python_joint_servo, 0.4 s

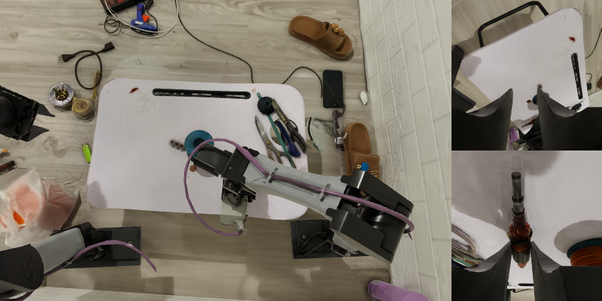R joints 60 102 60 -50 -1 -112, 176 -62 29, -2 -2 -100, 13 99 -2, 24. L joints 17 82 85 -76 2 -48, 269 358 226, 28 5 -96, 87 -44 24, 30. Camera 54 -8 874, 21 -2 -98, -4 -100 2
right.servo_j([1.055, 1.776, 1.053, -0.880, -0.013, -1.958])
right.gripper.move(0.024)
left.servo_j([0.288, 1.431, 1.481, -1.329, 0.033, -0.838])
left.gripper.move(0.030)

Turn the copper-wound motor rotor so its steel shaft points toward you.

right.servo_j([1.056, 1.787, 1.036, -0.845, 0.002, -1.970])
right.gripper.move(0.000)
left.gripper.move(0.031)
